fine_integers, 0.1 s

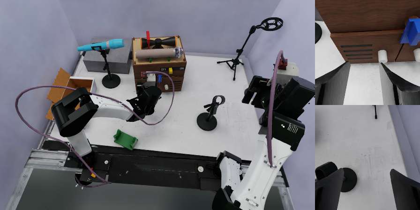R 215 -365 345, 92 -14 -37, -15 -99 0, 67. L 357 65 147, 97 14 -19, 13 -99 -3, 40. Camera -188 -13 849, 53 2 -85, 7 -100 2
21525,-36480,34451,25271,-1907,17042,6732,35662,6520,14684,-23379,-1238,-19228,4047

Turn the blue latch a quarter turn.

21518,-36487,34452,25260,-1923,17028,6754,35389,3049,16073,-23544,-1099,-19639,3980
